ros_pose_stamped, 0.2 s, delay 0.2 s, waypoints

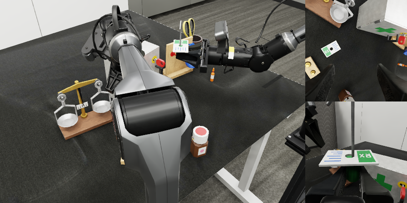R 357 -68 272, 78 62 -1, 62 -78 2, 20. L 382 118 259, 40 -33 -85, 30 -83 47, 66. Camera -143 470 685, 59 -50 -64, -65 -76 -1
right_pose: {position: {x: 0.3572, y: -0.0685, z: 0.2723}, orientation: {x: -0.668, y: -0.241, z: -0.667, w: 0.226}}
right_gripper: {position: 0.0196}
left_pose: {position: {x: 0.3818, y: 0.1184, z: 0.2591}, orientation: {x: 0.942, y: 0.195, z: 0.170, w: 0.212}}
left_gripper: {position: 0.0657}

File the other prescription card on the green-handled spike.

right_pose: {position: {x: 0.3151, y: -0.0745, z: 0.2663}, orientation: {x: -0.706, y: -0.201, z: -0.591, w: 0.334}}
right_gripper: {position: 0.0072}
left_pose: {position: {x: 0.3883, y: 0.1260, z: 0.2091}, orientation: {x: 0.975, y: 0.038, z: 0.172, w: 0.137}}
left_gripper: {position: 0.0662}
